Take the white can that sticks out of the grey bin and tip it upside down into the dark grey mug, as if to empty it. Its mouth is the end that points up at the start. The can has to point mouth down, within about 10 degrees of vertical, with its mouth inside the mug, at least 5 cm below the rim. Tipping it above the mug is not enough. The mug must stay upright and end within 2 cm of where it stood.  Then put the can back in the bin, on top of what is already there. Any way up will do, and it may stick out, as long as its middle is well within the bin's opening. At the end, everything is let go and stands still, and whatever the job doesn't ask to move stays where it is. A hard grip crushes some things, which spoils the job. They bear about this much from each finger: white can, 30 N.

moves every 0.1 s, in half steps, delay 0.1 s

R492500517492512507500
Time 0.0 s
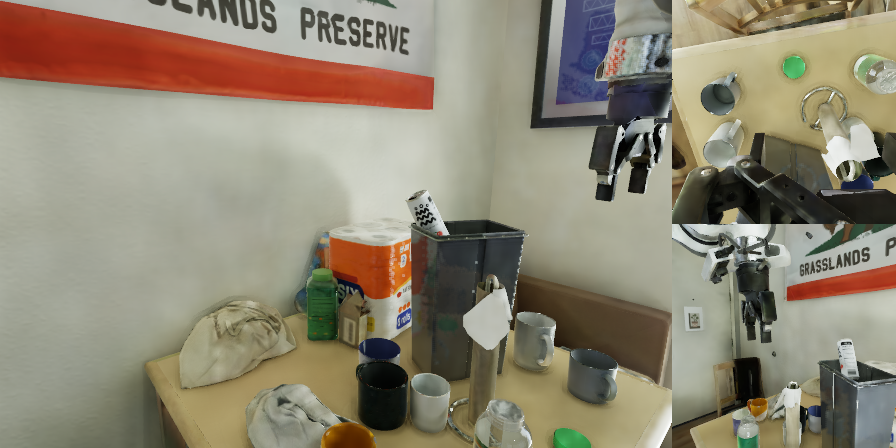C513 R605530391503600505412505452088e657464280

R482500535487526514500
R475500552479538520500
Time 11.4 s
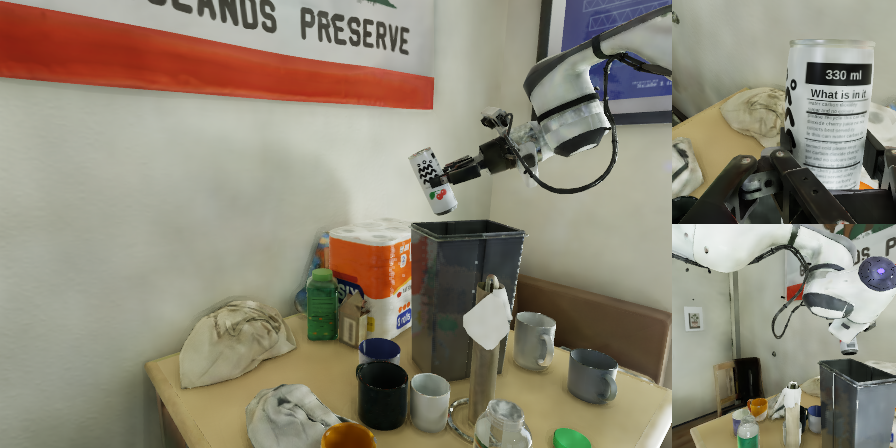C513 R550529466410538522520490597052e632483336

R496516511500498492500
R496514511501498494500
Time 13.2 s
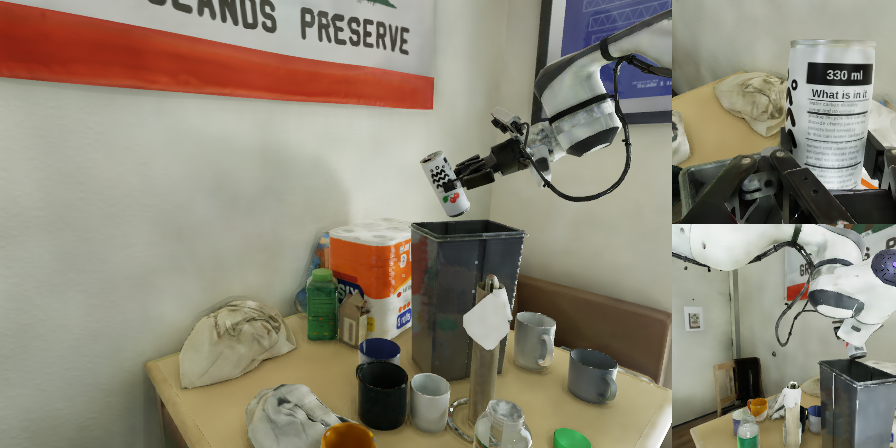C513 R559530467412541522514478597052e634483336

R587486445534486503500
R568488451526490503500
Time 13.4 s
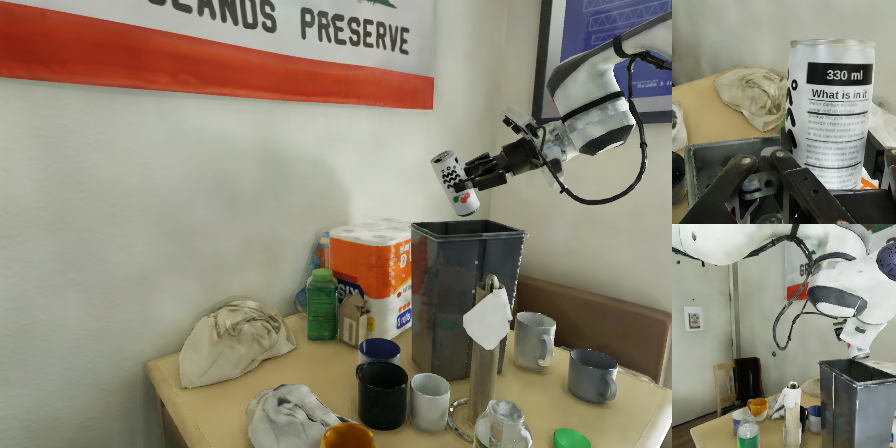C513 R565530466411541521510472595052e636481334

R570488449527490506500
R572490448531490507500
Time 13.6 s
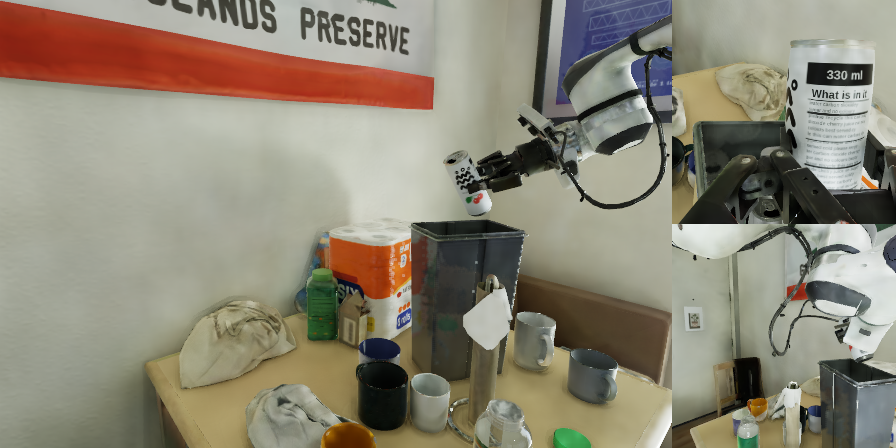C513 R571530464411540521507466594052e638479332

R581492446536488505500
R565492452527492506500
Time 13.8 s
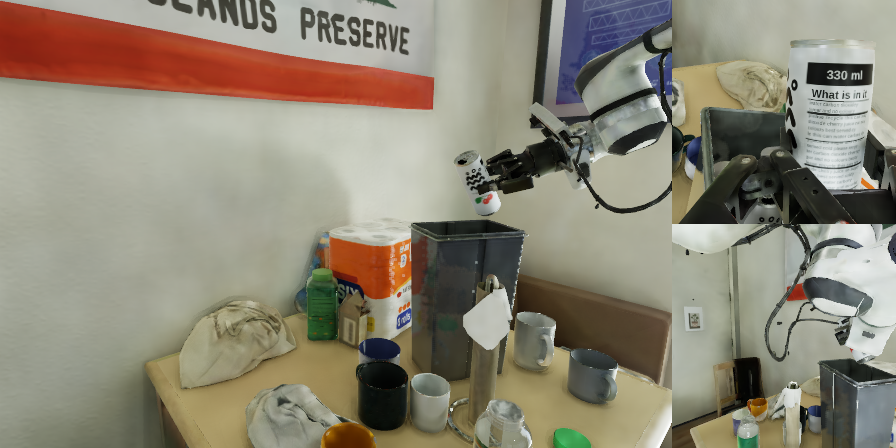C513 R576530462410539521504460591052e640477331

R569492453529492506500
R572494452533490507500
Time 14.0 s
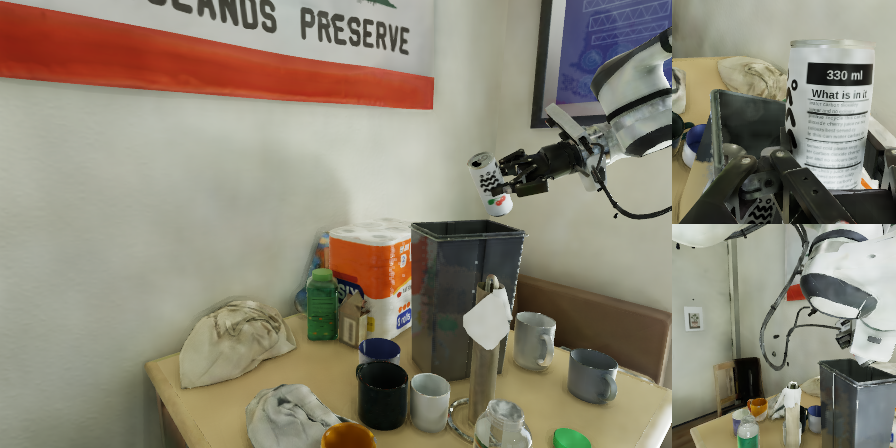C513 R582530459410538521501454589052e642476329

R580498449538488506500
R562498456529492506500
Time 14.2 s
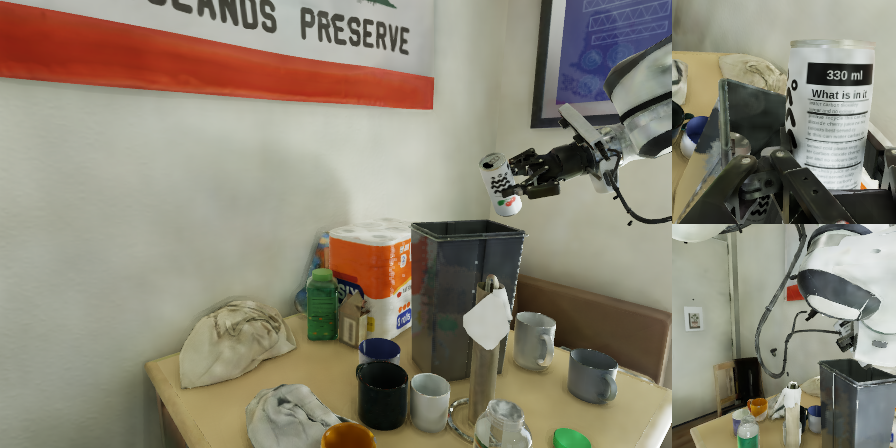C513 R587530457409537521498448585052e644475327

R564502456529494506500
R564506456533492507500
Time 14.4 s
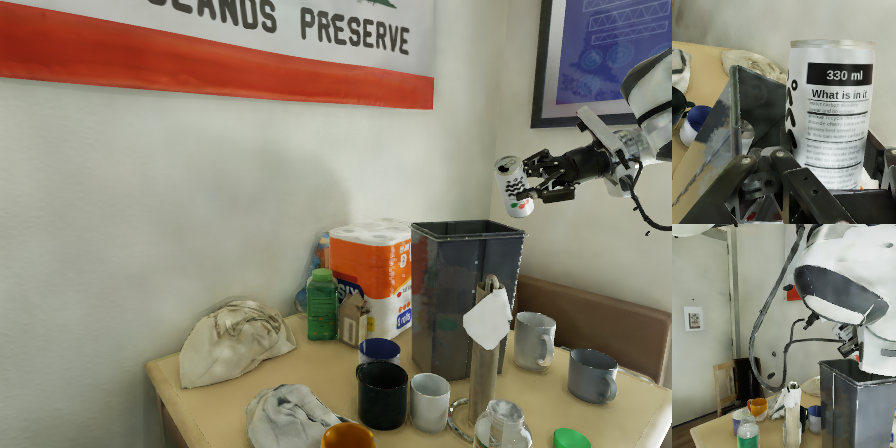C513 R593531455409536520496443582052e646474326

R573512452538492506500
R557508461531494507500
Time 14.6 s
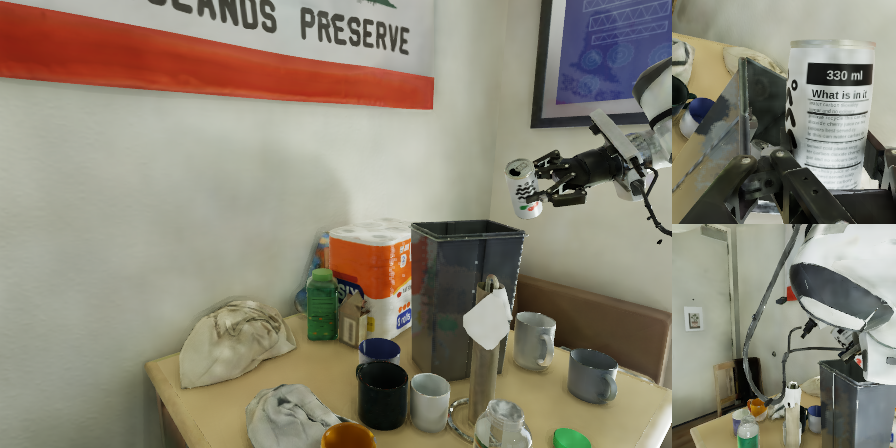C513 R598533453408535520493437578052e648473325

R559514461531494507500
R559520461536494505500
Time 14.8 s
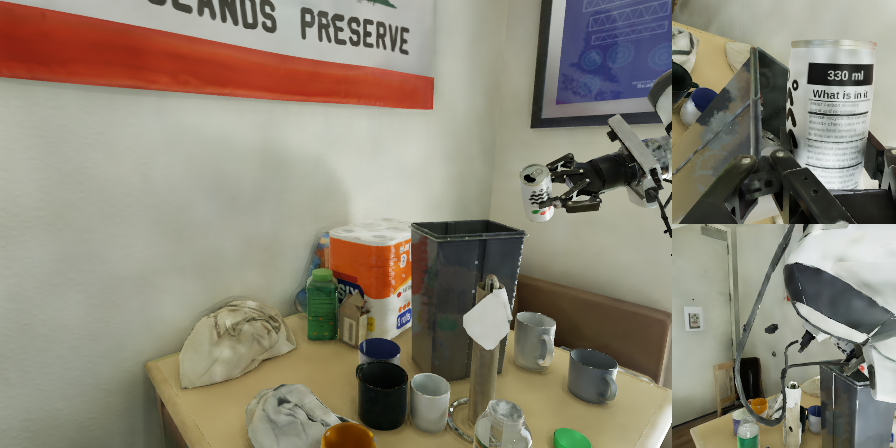C513 R604535451408534520491432573052e649473325

R566528459540492506500
R552520466531496507500
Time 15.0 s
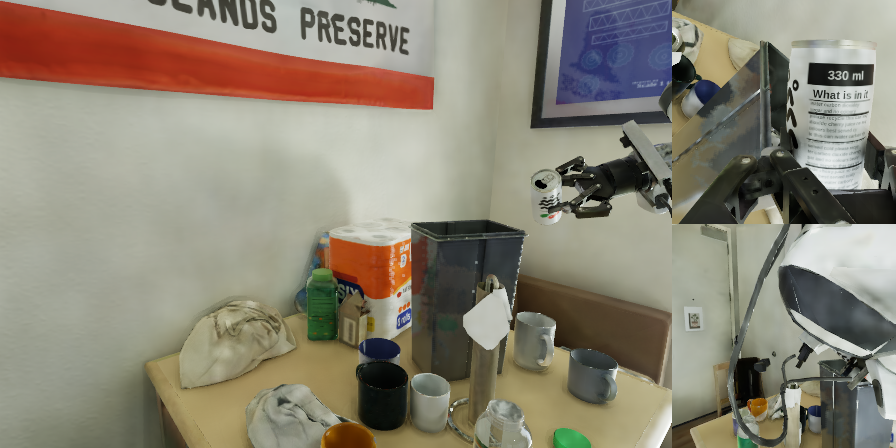C513 R608537449408533520489427568052e650473325

R549528470531496507500
R549536471536496505500
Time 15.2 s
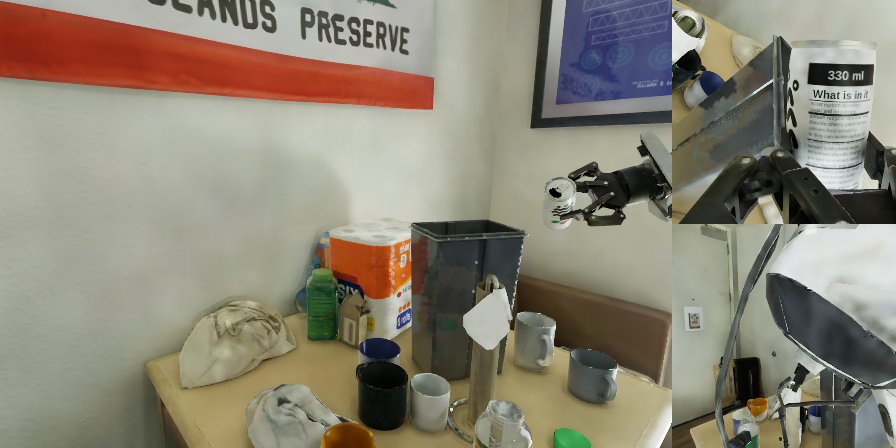C513 R613540447407531520488423563052e652473325

R553550472540494504500
R539540480532496505500
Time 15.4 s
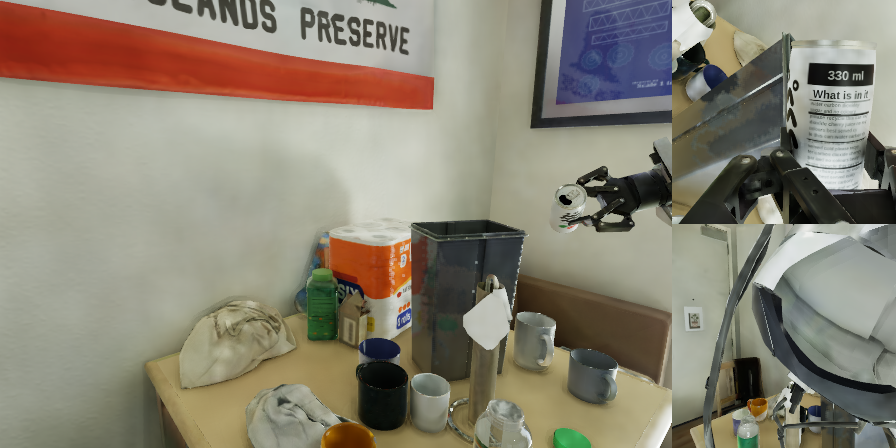C513 R617543445407530520486419557052e653473325

R538550484534496505500
R536556485536496505500
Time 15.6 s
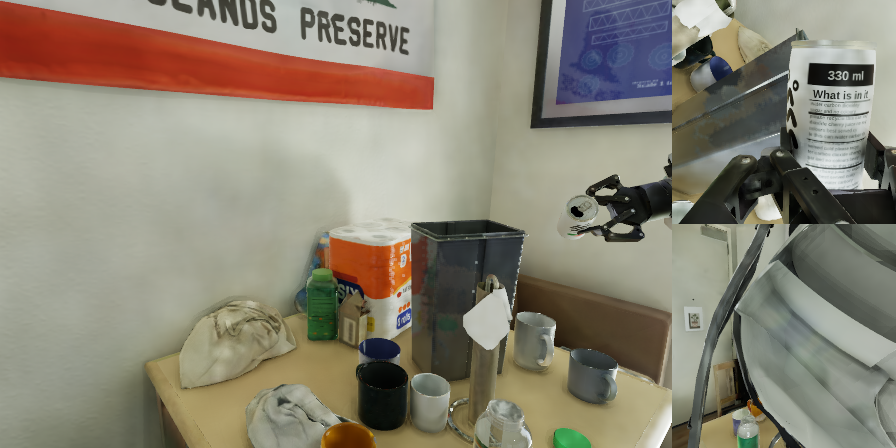C513 R621547443406529520485415551052e654474326

R538568484540496504500
R531554488531498507500
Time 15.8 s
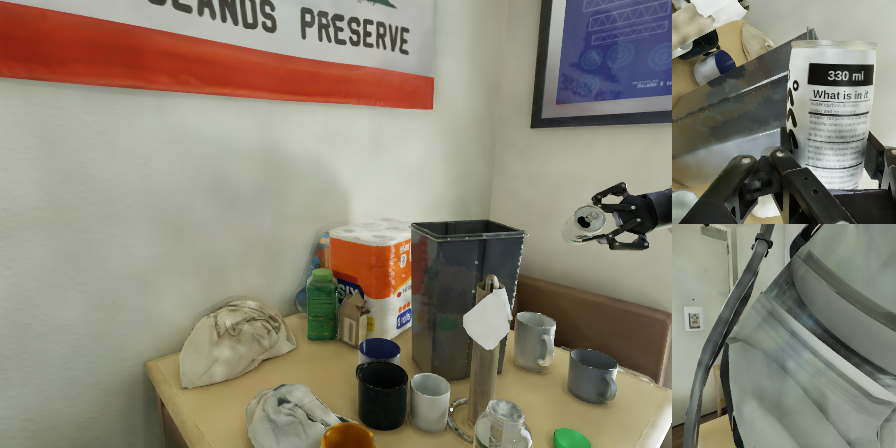C513 R624551442406528520483412544052e655475328

R528560492534498505500
R524564493538498506500
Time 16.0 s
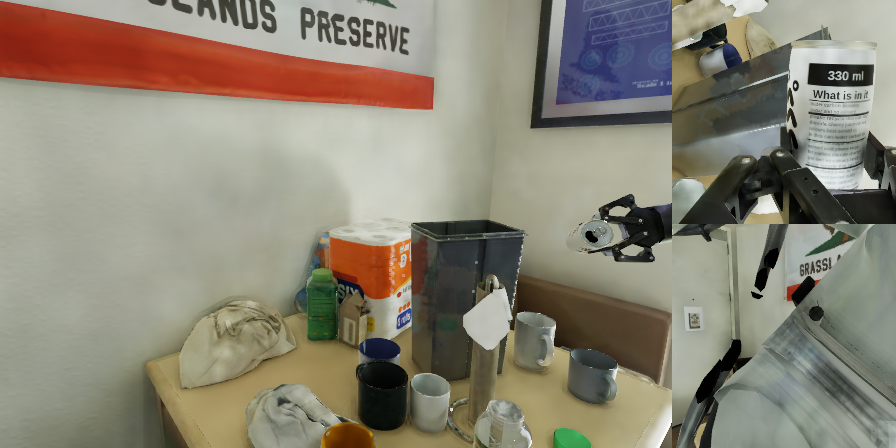C513 R627556441406527520483409538052e655477330

R526574493542496505500
R520558494534500505500
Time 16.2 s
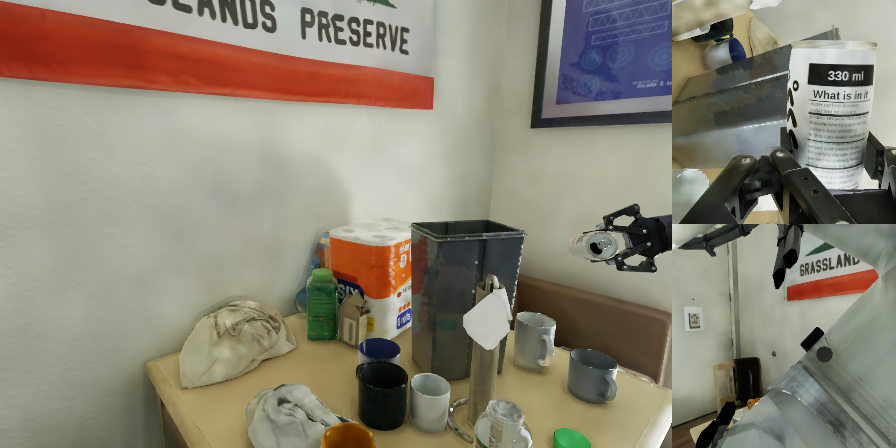C513 R628561440405525520482407531052e656478333

R519564498534500505500
R516568499538500504500
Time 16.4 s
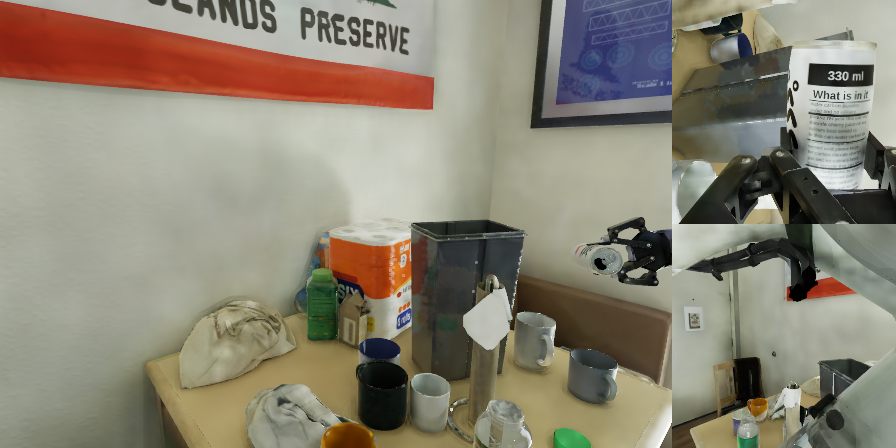C513 R630567439405524520481405524052e657481336

R515576497542498503500
R512558501534500503500
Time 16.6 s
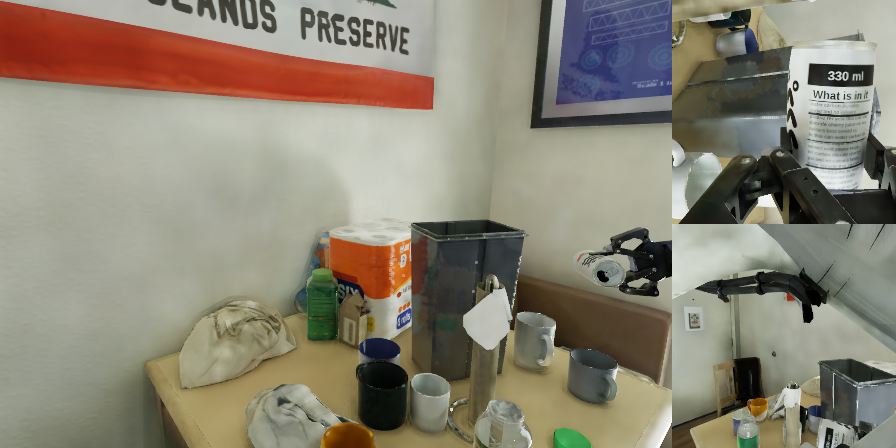C513 R632573438405523521481403517052e658483338

R509564504534500503500
R507568508538500504500
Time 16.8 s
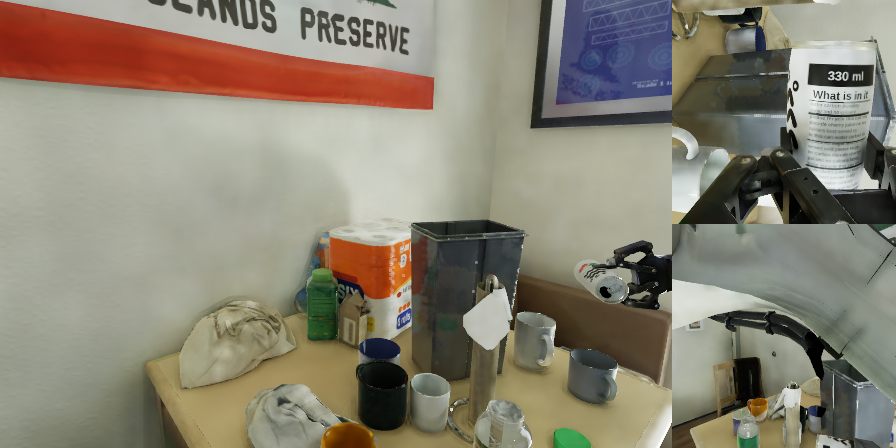C513 R633579437405522521480403510052e658486341

R506572509540500502500
R506560511536500504500
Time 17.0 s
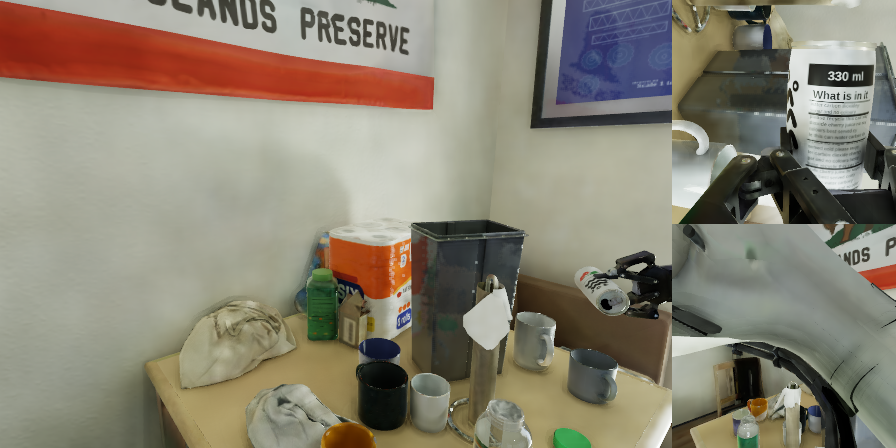C513 R633584437404521521480402503052e659488344

R505554513532500505500
R503544515530502504500
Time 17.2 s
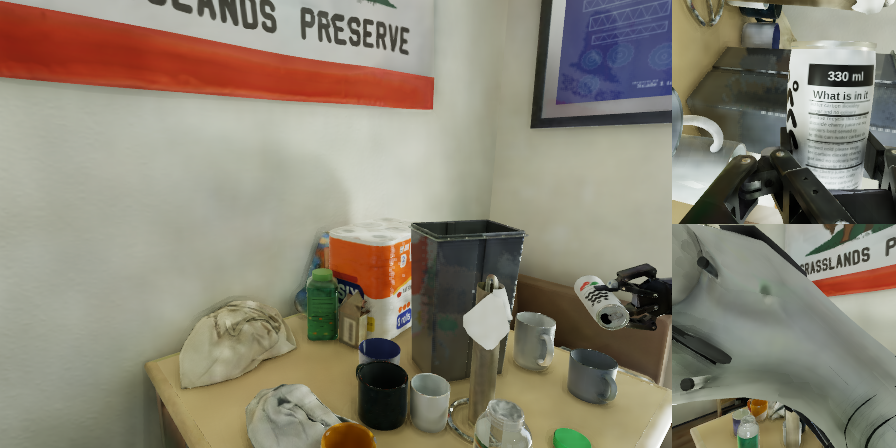C513 R634589436404519521479402496052e660491347

R503538517528502504500
R501532516526502503500
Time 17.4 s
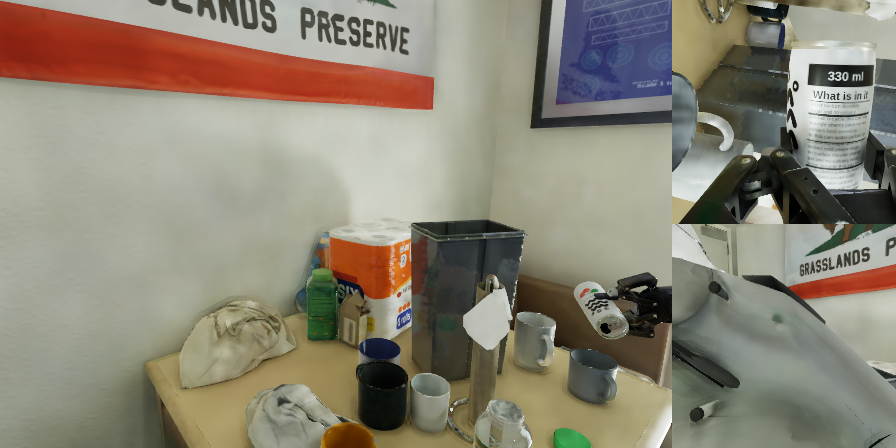C513 R634593436404518521479403491052e660494349

R501526516524504503500
R501520516522504505500
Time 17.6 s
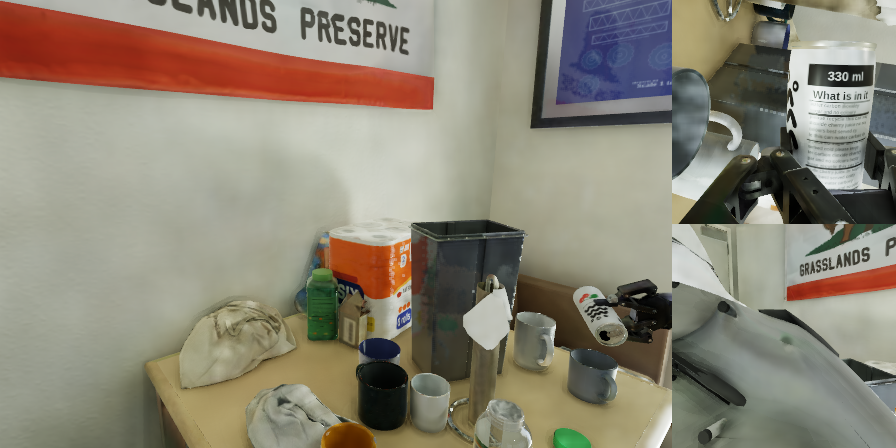C513 R634596436404518521479403487052e661496350

R501516515520504504500
R501512515520504504500
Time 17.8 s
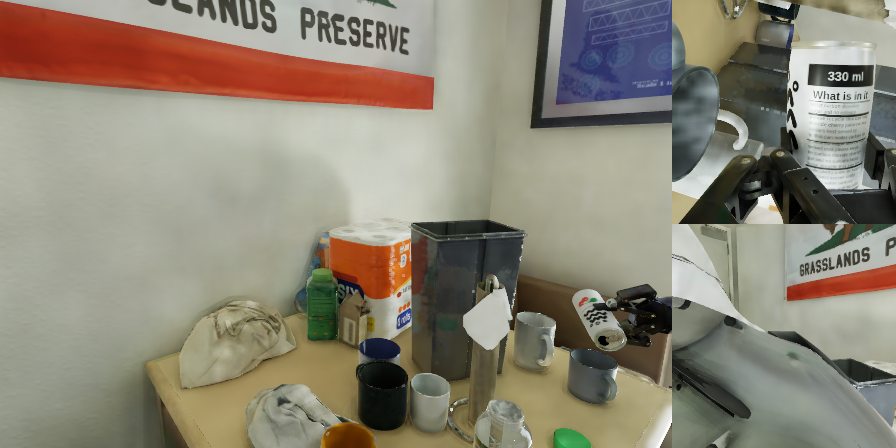C513 R634599436404517521479403485052e661498351

R503512515520504504500
R501512515518506504500
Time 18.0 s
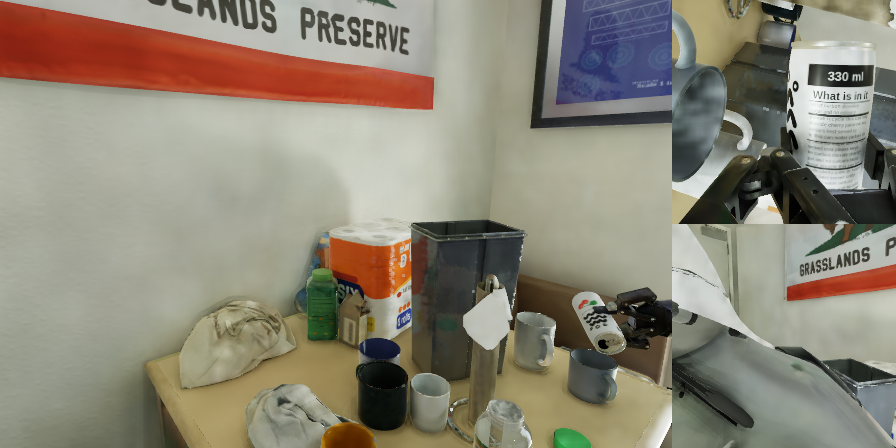C513 R634600436404517521479404482052e662499352

R501508515515506505500
R501502515550500496500
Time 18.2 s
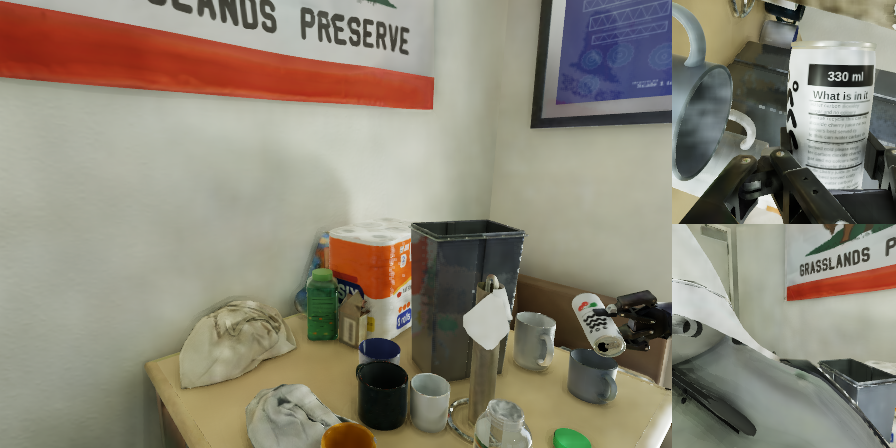C513 R634601436404517521479404481052e662500353

R501496515584494489500
R501494515608490482500
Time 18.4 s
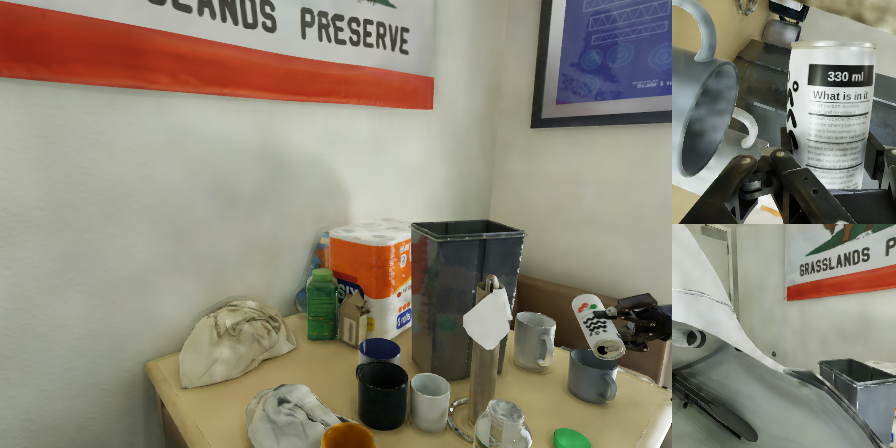C513 R634602436404517521478407471052e662501353

R501494513619490478500
R501494513625488477500
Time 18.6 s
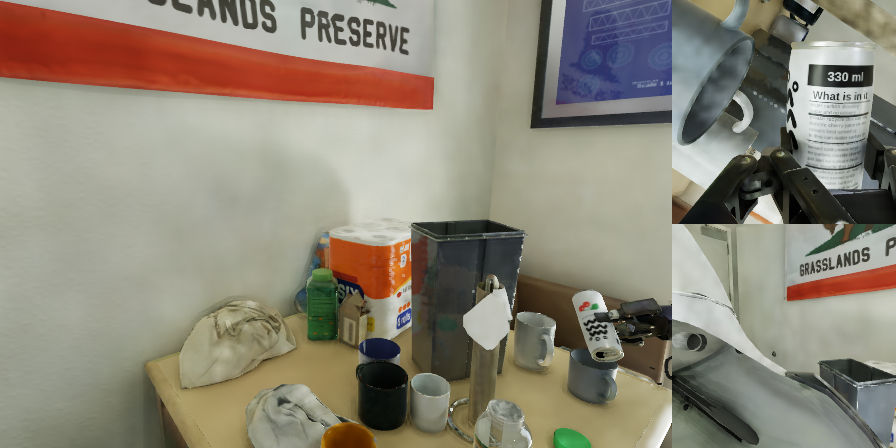C513 R634602437404516521475419447052e662501353

R500494510628488476500
R500494510628488476500
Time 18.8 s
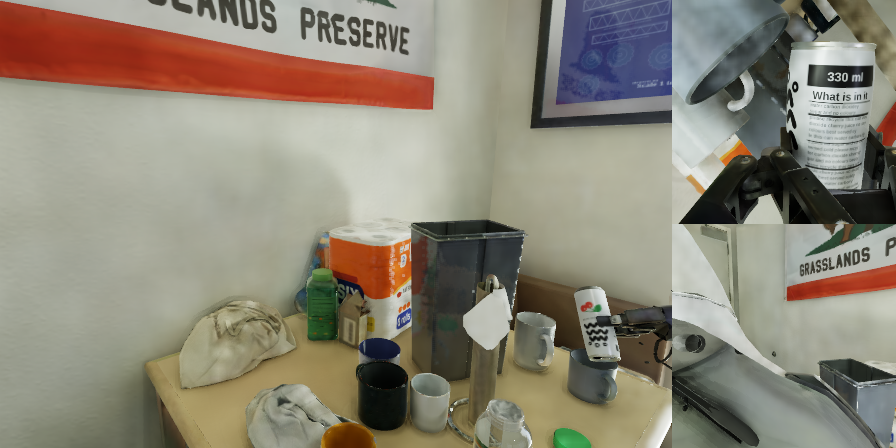C513 R634602437404516521473440424052e662501353

R500494510628488476500
R500494510594492483500
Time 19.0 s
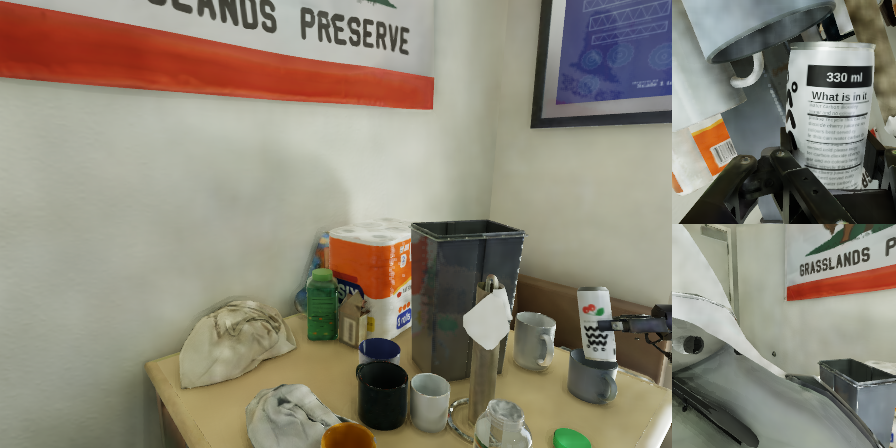C513 R634602437404516522474468409052e663501353

R500496510559498492500
R500496510533502499500
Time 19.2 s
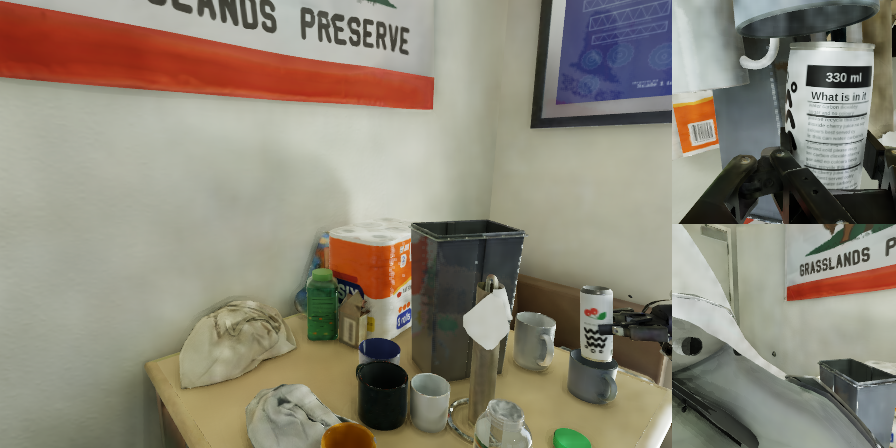C513 R634602437404516522476489403052e663501353

R500496508520504500500
R500496508514504501500
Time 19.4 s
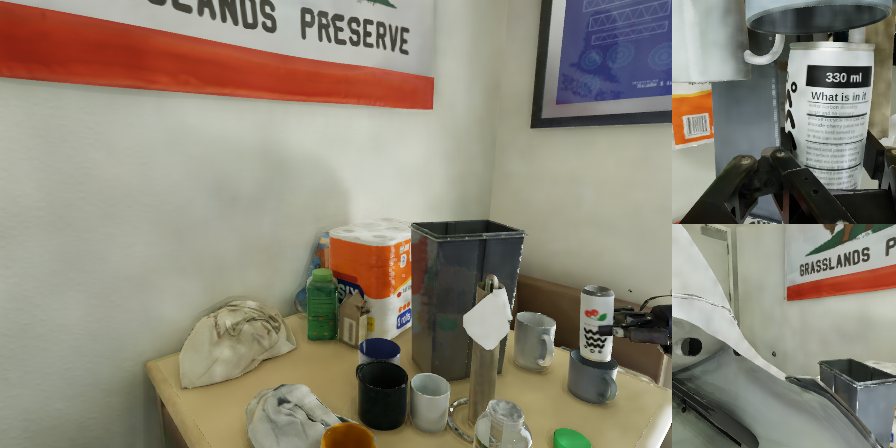C513 R634602437404516522477495403052e663501353

R500496510512504502500
R502496509510504502500
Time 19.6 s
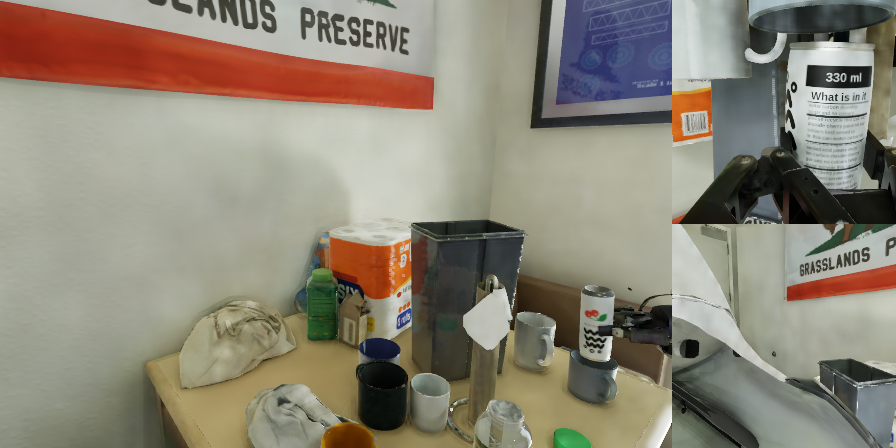C513 R634602437404515522477497403052e663501353

R502498509506504501500
R501500506
